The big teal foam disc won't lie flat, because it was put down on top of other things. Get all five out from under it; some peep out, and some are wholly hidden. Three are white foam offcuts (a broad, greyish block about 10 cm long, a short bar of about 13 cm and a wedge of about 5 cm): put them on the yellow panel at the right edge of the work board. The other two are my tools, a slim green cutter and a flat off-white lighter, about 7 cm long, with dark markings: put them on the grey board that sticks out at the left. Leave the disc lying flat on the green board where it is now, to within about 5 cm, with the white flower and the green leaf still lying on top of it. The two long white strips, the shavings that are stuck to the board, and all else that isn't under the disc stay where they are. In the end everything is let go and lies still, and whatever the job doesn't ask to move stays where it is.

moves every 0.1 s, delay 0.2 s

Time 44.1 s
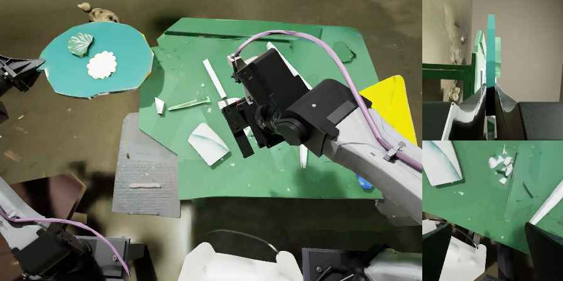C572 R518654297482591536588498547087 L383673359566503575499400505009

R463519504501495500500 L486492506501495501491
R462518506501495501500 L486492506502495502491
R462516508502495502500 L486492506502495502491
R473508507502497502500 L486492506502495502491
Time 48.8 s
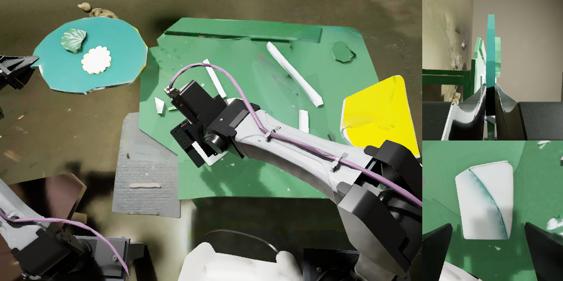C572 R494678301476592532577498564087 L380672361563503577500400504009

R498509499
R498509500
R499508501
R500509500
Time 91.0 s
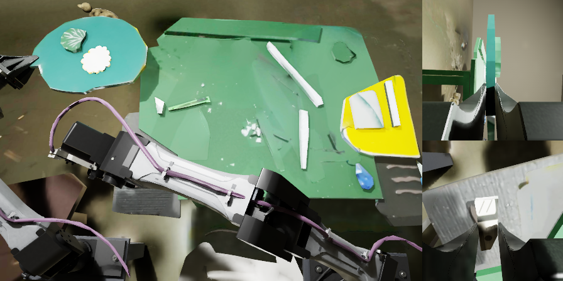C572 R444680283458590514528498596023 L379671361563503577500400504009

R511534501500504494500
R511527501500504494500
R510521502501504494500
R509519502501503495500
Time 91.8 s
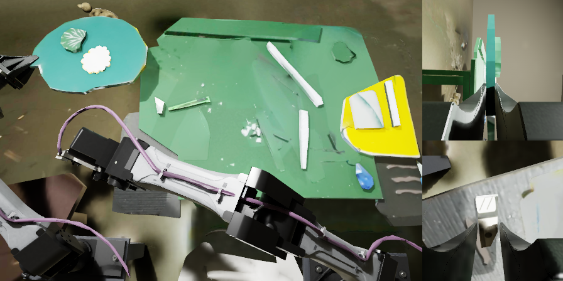C572 R445686283460590515530498595034 L379671361563503577500400504009

R510518502501503495500
R510518502501503495500
R510518501501503495500
R512501500501503495516
R515485499501503495516
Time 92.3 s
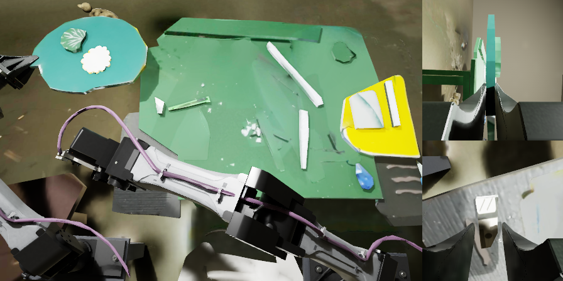C572 R444687283459590515530498595032 L379671361563503577500400504009

R517461500501503495509
R512436503503503499500
R506425515505501506500
R508426524506499510500
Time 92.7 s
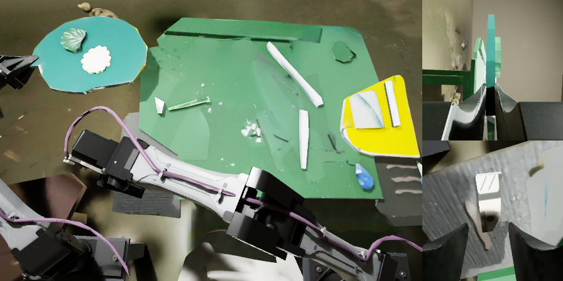C572 R452684280471595510529499596048 L379671361563503577500400504009

R517447532505495510500
R526468541504492508500
R533485543503490505500
R535496540501488503500
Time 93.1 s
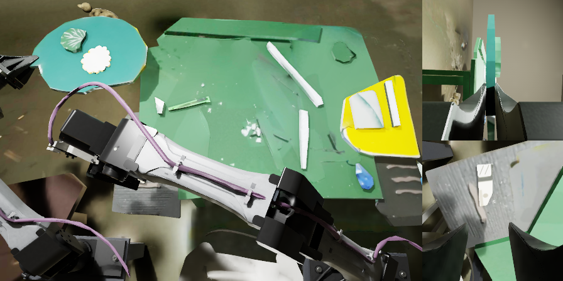C572 R453665286458590513525498597048 L379671361563503577500400504009

R533499536501486504500
R530496535501485506500
R530493535502485507495
R530492535502485507495
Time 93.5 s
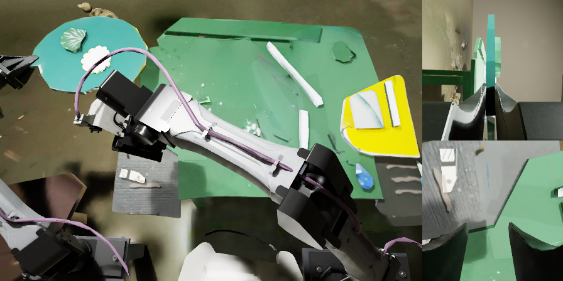C572 R463667299455589507515500599048 L379671361563503577500400504009

R530493534502485507500
R530494534502486507500
R530496533501486506500
R529498533501486506500
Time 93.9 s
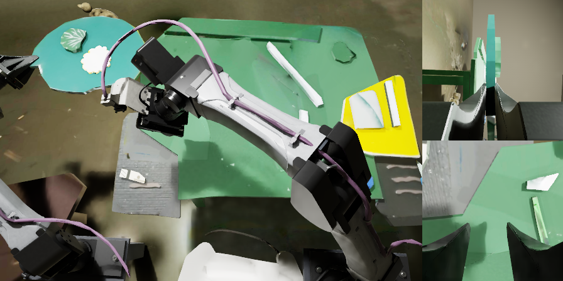C572 R471667311447585502502499600043 L379671361563503577500400504009

R523502537502485508495
R519512536501484507495
R518520531500485505500
R513518524500488505500
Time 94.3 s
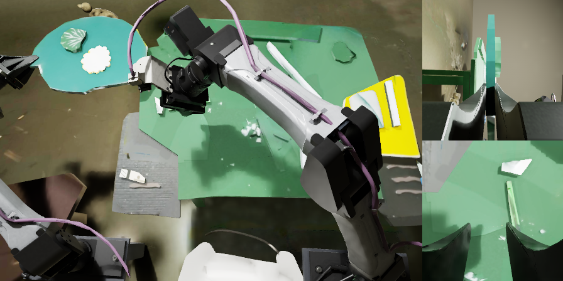C572 R480664322442581495489499599039 L379671361563503577500400504009

R506516518501490505500
R502515514501492504500
R502517512500494503500
R504519510499496502500
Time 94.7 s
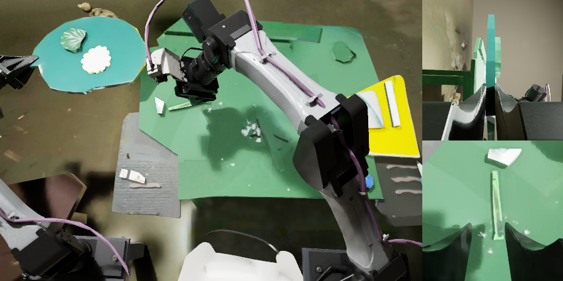C572 R482669328439579489478497597039 L379671361563503577500400504009

R505518509498497501500
R504516507
R503515506
R502515505499500500500
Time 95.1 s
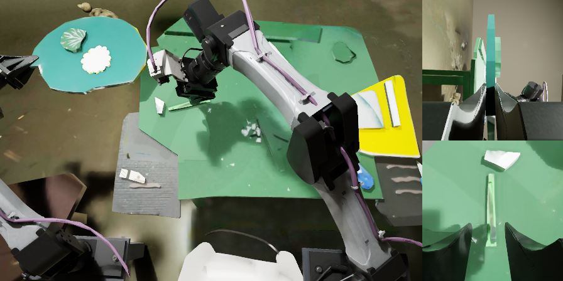C572 R481672330438577486473496596039 L379671361563503577500400504009

R503513506
R503513505
R503513504
R504512504
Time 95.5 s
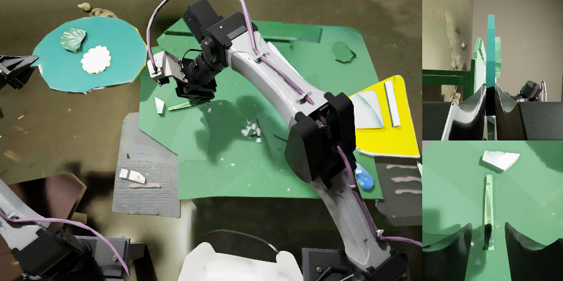C572 R480674330438577486472496596039 L379671361563503577500400504009

R504512503
R504511503
R504511503
R504511503
R504511503
R504511503
R504511503
R504511503
R504511503
R504511503
R504511503
R504509503
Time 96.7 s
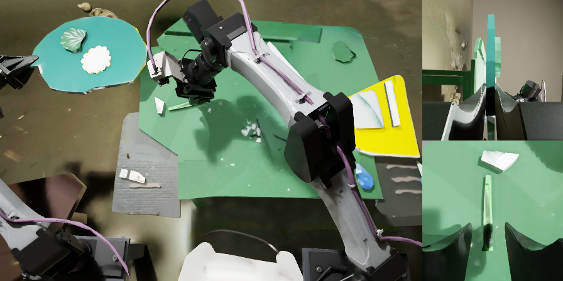C572 R480674330438577485472496596039 L379671361563503577500400504009

R504505503
R503501503
R502499502
R502500502
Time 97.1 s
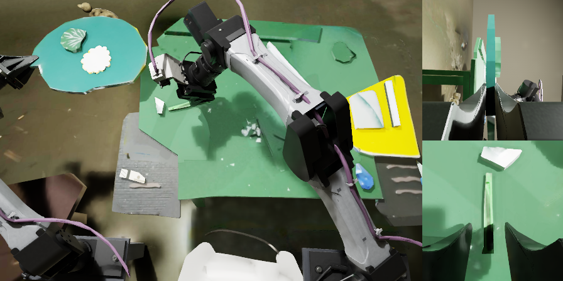C572 R481677330438577485473497596039 L379671361563503577500400504009

R503500502
R502500502
R503500501
R502500502
R503500501
R503500501
R503500501
R503500501
R502503501500500498500
R502505500500501496500
R502508499501501494500
R502510498502501493500
R502509499502502493500
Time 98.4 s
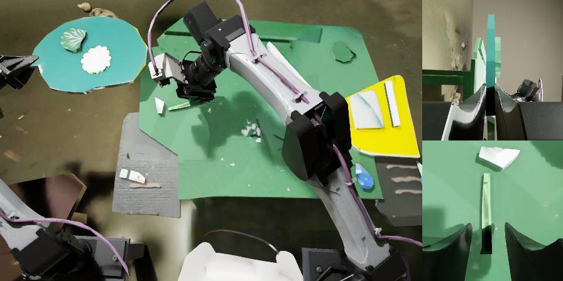C572 R481678331439578485473497596039 L379671361563503577500400504009

R500509498501501495500
R498511496500501496500
R496512496500501497500
R496513495499501496500
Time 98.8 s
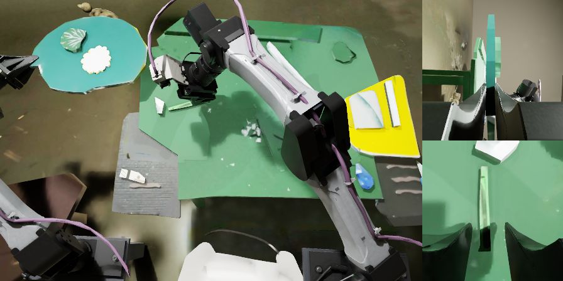C572 R481679332441580487473496596039 L379671361563503577500400504009

R497516492498501496500
R498516492498501496500
R499513493499501495500
R502515491499501493500
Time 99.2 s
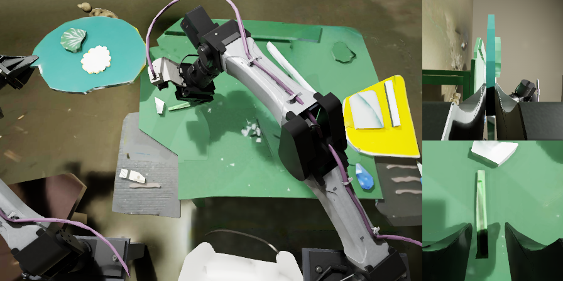C572 R480681332441580488473494596039 L379671361563503577500400504009

R503515491499501493500
R503517491499501492500
R504518491499501492500
R504516492498502492500
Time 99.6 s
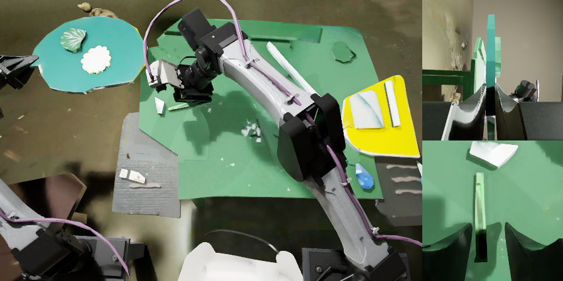C572 R479682332443581489473494596039 L379671361563503577500400504009

R504516492498502492500
R504516492499502492500
R504517493500501492500
R500500500500500500500
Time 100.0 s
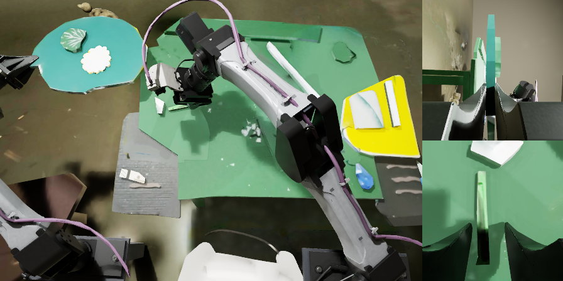C572 R480684332445583489473495596039 L379671361563503577500400504009

hold
R500499500
hold
R499500499500500500466
R499500498500500500466
R499500498500500499484
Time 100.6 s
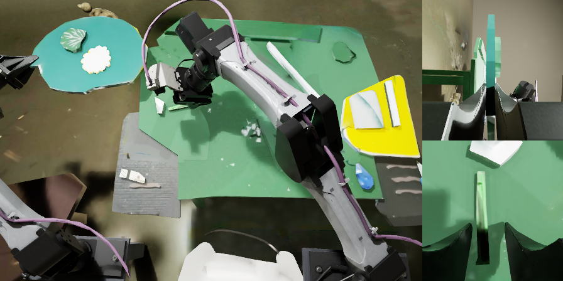C572 R480684332445583489474495596021 L379671361563503577500400504009

R500501497499500499492
R501501497499500499492
R501500497499500499492
R500500497
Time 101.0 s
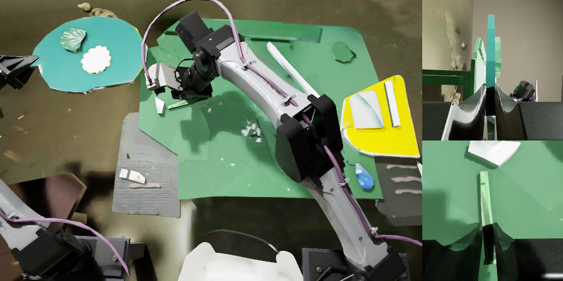C572 R479684332445583490474494596013 L379671361563503577500400504009

R500501497
R500500498
R500500498
R500500498
R500500497
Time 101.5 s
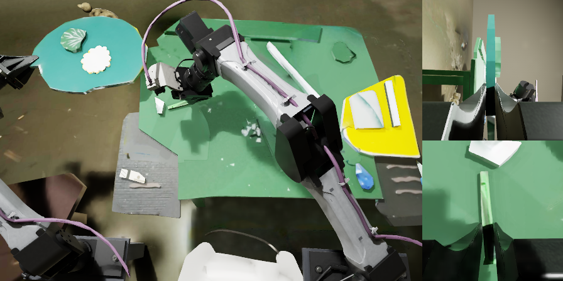C572 R480684332445583490474495596013 L379671361563503577500400504009

R500500497
R500500497
R500500497
R500500497
R500500497
R500500498
R500500498
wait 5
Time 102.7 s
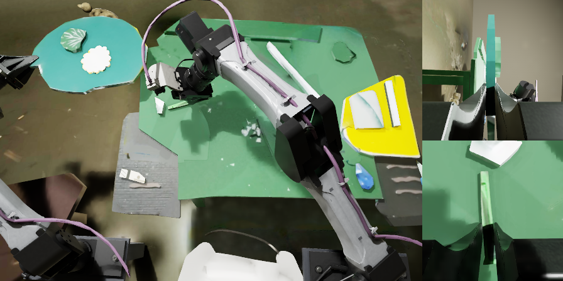C572 R480684332445583489474495596013 L379671361563503577500400504009

R504485495500500500507
R507470491
R508454483
R506439477
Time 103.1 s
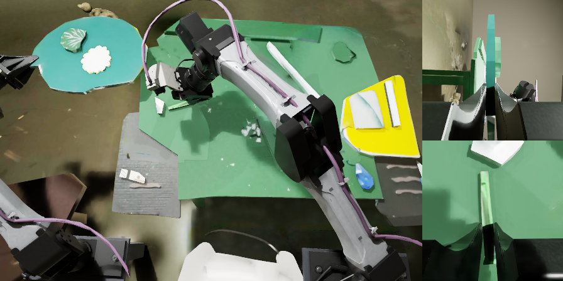C572 R481684330446584488474497596014 L379671361563503577500400504009

R497439471504503503500
R489449463504505503500
R486465459502507501500
R486481456500508498500
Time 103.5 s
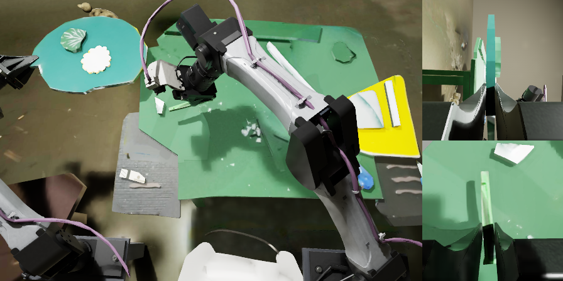C572 R480670323444582490475494597014 L379671361563503577500400504009

R487490458499510498500
R488493460500510498500
R487491460500511498500
R486489460501511499500
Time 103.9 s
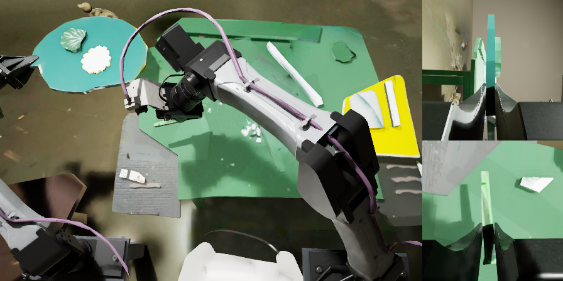C572 R473669310444583492479495598014 L379671361563503577500400504009

R486489461501511499500
R487490461501511499500
R487491462501512500500
R488491463501512500500
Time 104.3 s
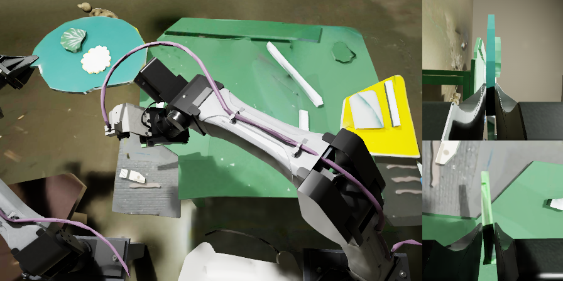C572 R466670297445583495485496599014 L379671361563503577500400504009

R488491463501512500500
R487491464502512500500
R487491465502512500500
R488497466502513500500
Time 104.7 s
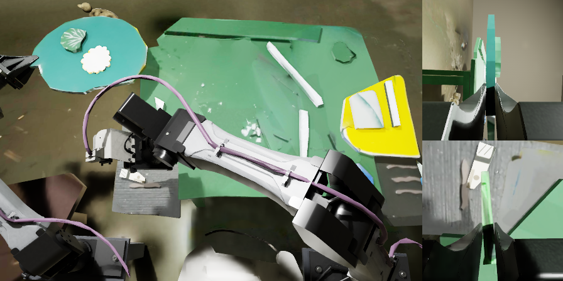C572 R459672284445584499492496600014 L379671361563503577500400504009

R489503469502513501500
R492507472502513501500
R496517479502511500500
R500528486502508499500
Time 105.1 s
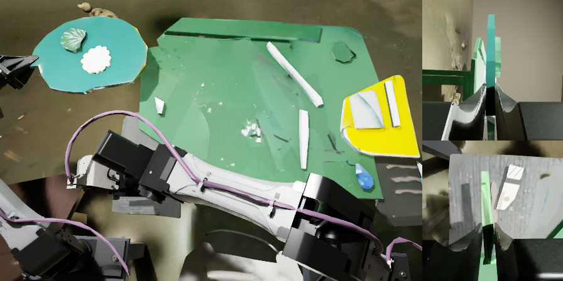C572 R452675272445583504499495600014 L379671361563503577500400504009

R503535491502506498500
R508540496501505496500
R511541497500504495500
R511531498501504496500
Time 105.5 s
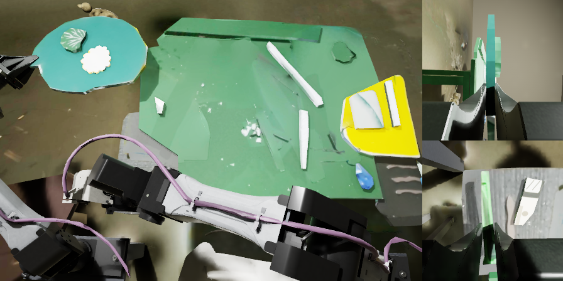C572 R449682268443582507504495600014 L379671361563503577500400504009

R510523499501503497500
R509515498501503497500
R510514498501502497500
R511514498501502496514
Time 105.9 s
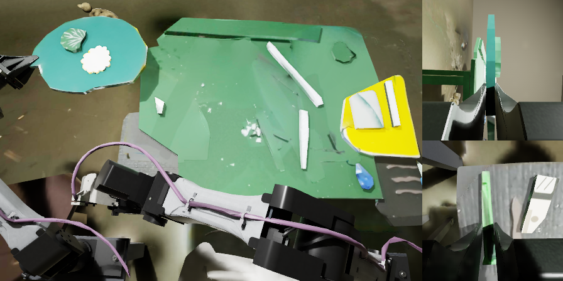C572 R449687268443582507505495600014 L379671361563503577500400504009

R511514498501502496509
R511514497500502496505
R511514495500501496500
R511514496500501496500
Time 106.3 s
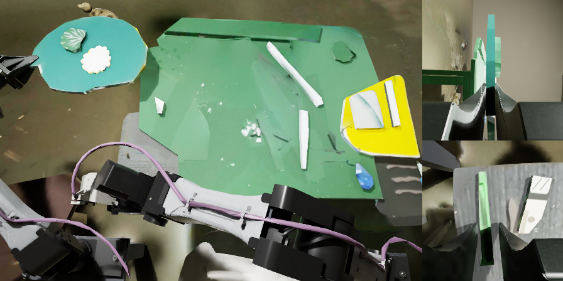C572 R449687269443581509506493600023 L379671361563503577500400504009

R511514495500501496500
R511514495500501496500
R513498495500501496515
R515482495500501496515
R516459495499501496509
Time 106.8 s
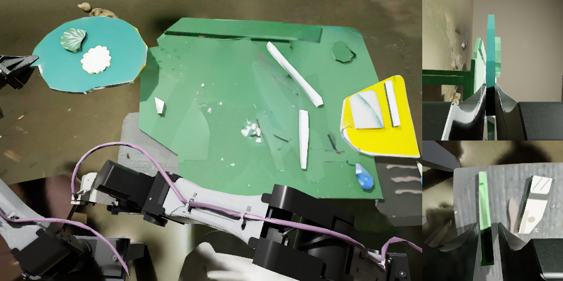C572 R449687269443582509506493600029 L379671361563503577500400504009

R510435499
R499425510503503507500
R492423520505506511500
R495442524505513510500
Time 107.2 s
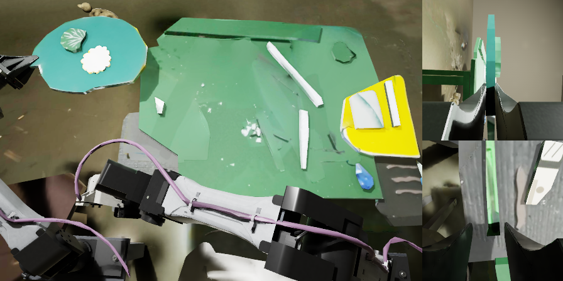C572 R456679267452588506506496600038 L379671361563503577500400504009

R501461529504521508500
R506474535503527506500
R506475540504530506500
R505476545505532507505
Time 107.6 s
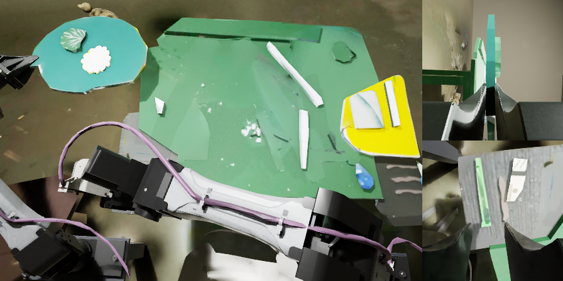C572 R455670272449585513518496598038 L379671361563503577500400504009

R504478547506532507505
R505483547506532506505
R506487548505532506500
R507493548504533504500
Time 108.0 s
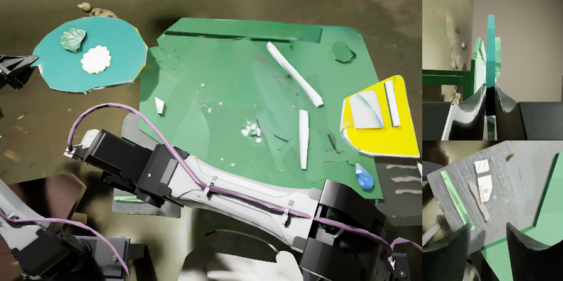C572 R455665283451582529544494589043 L379671361563503577500400504009

R509498547504533503500
R510499548504533503500
R511498549504532503500
R511498551505532504505
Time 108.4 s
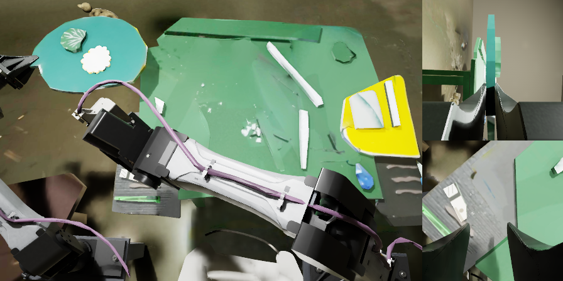C572 R456665295459580543568495573044 L379671361563503577500400504009

R511499551505533504505
R511501546505532503505
R510503543505532503500
R509504538505530503500
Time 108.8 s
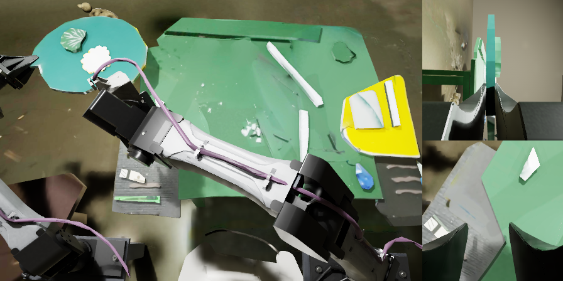C572 R457666308472579554586495551049 L379671361563503577500400504009

R509503535506528504500
R508504532506523503500
R508504528505519502500
R508504525505515502500
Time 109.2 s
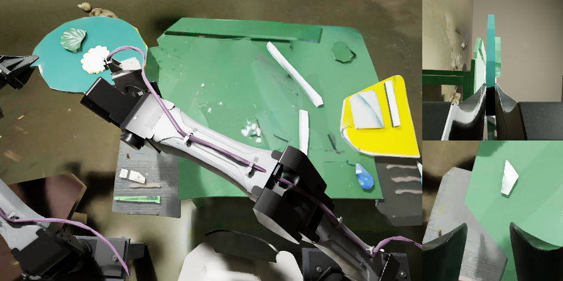C572 R458670316484578560595497530051 L379671361563503577500400504009

R508503522505512501500
R508500518505509501500
R508499516505508500500
R508500515504508500500
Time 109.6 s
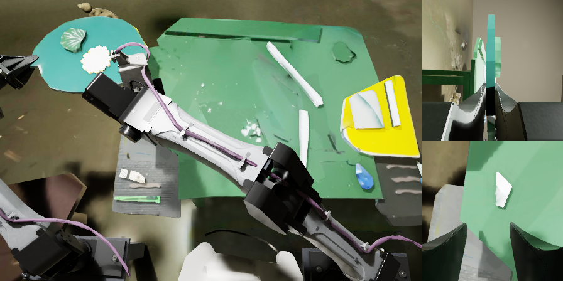C572 R458673320488578562598498521051 L379671361563503577500400504009

R507503516504508500500
R508505516504508499500
R509503515504507499500
R509500513504506499500
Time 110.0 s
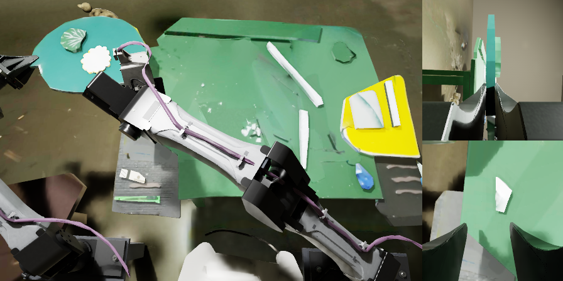C572 R457674322489577562598499518051 L379671361563503577500400504009

R508498512504506499500
R508497512504505499500
R508497512504505499500
R508497511504505499500
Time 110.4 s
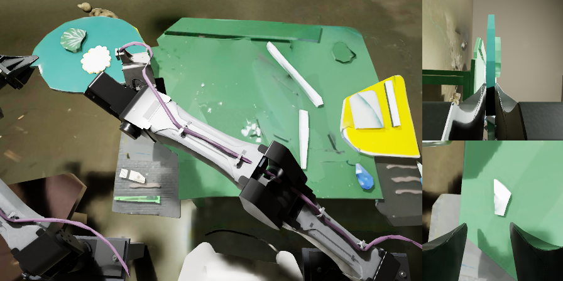C572 R457675322490577562599499517051 L379671361563503577500400504009

R508497511504505499500
R508497511504505499500
R508497511504505498500
R508497511504504498500
R507498509504504499500
R506498507503503499500
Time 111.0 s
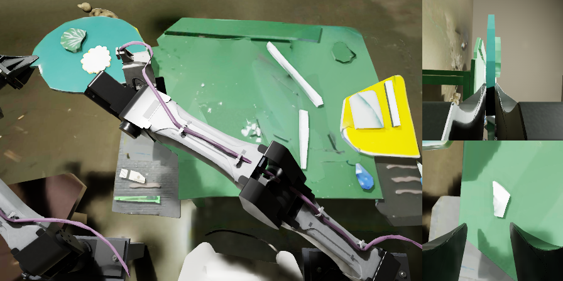C572 R458675323492577563599498515051 L379671361563503577500400504009

R507499506503503499500
R507499505502503498500
R508500505502503498500
R508499505502503498500
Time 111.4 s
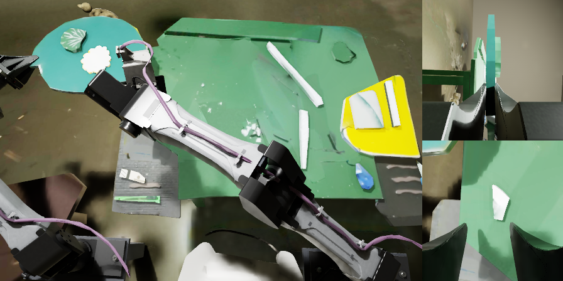C572 R458675324491576564599499515051 L379671361563503577500400504009

R506498505502503499500
R506498505502503499500
R506498505502502499500
R506498505502502499500
R506499505502502499500
R506499505502502499500
R507499505502502499500
R507499504502502498500
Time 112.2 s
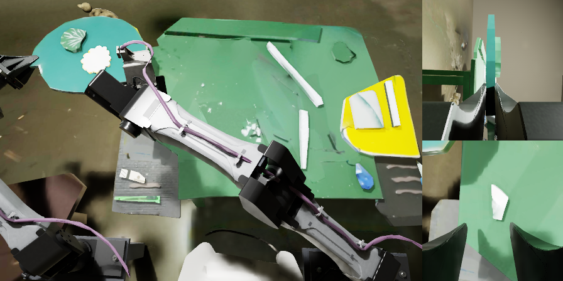C572 R458675324491576564599499514051 L379671361563503577500400504009

R508500504501502498500
R508499504502502498500
R508499504502502498500
R508499504501502498500
R508499504501502498500
R508498504502502498500
R507498504502502498500
R508498504502502498500
R508500506502503498500
R509503507501503498500
R510505508501503498500
R510507510501503498500
R510509510501503498500
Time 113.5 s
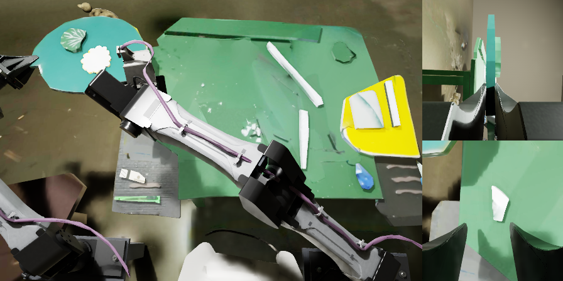C572 R458675325492576564599499514051 L379671361563503577500400504009

R509511509501503498500
R508511507500502498500
R508513506500502497500
R507515507500502497500
